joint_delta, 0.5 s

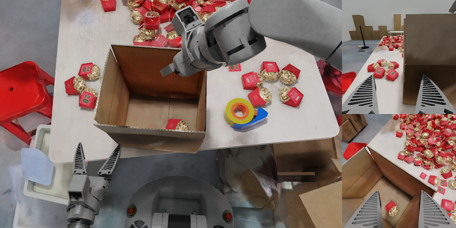R joints 78 -30 -110 -93 159 -54 -42, 554 17 371, 38 26 -89, 55 -83 0, 101. L joints 127 -4 -9 -164 -5 17 -5, 345 270 193, 94 2 -35, 2 -100 -1, 119. Camera 168 11 979, 36 4 -93, 4 -100 -2

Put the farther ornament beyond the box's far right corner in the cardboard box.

R498469508497460502518519
